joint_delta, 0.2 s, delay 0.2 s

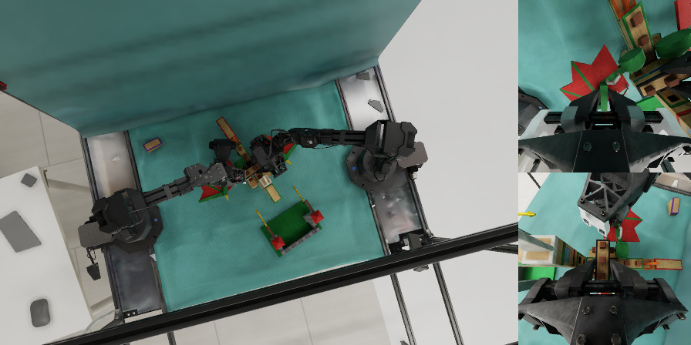R joints -24 5 26 53 37 -82, 85 -22 143, -25 64 -73, 93 36 0, 31. L joints 11 8 14 0 68 -65, 71 93 127, 0 0 -100, -23 -97 0, 15. Camera -94 22 1495, 12 -4 -99, -24 -97 1

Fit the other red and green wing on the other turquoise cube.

R500500500500500500469 L490501499500499490485
